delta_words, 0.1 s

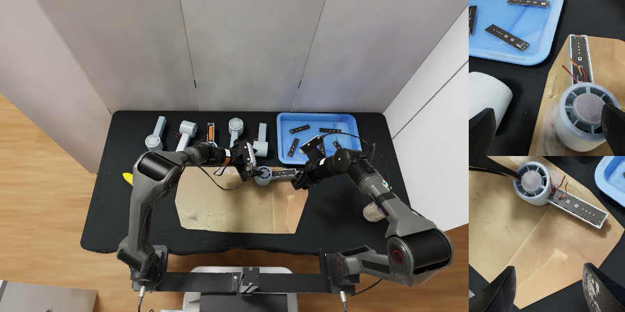R 214 846 359, -35 92 16, 77 18 61, 52. L 82 934 459, 81 57 14, 19 -3 -98, 86. Camera 1013, 0 89 46, 100 0 0

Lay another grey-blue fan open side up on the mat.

R left 1 up 14 near 5 tipaway 1 cw 4 tipleft 2 open 1 L right 5 up 31 away 38 tipaway 1 ccw 13 tipright 1 open 1
